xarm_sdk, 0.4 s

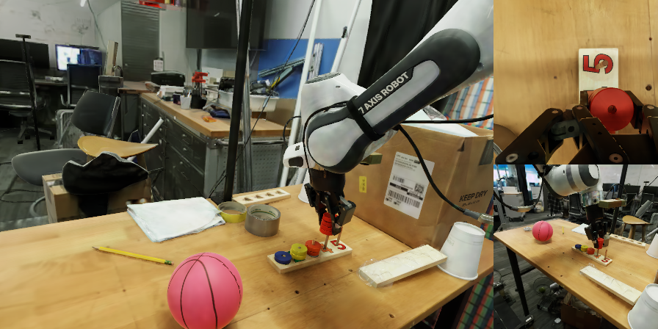R 568 -114 76, -1 -31 -95, -100 4 -1, 36. Camera 143 413 406, 80 -52 -30, -52 -85 10
arm.set_servo_cartesian([568.3, -114.1, 75.6, -179.6, -18.0, -92.5])
arm.set_gripper_position(367)

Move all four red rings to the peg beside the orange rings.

arm.set_servo_cartesian([567.0, -115.8, 73.3, -179.9, -18.1, -92.5])
arm.set_gripper_position(253)
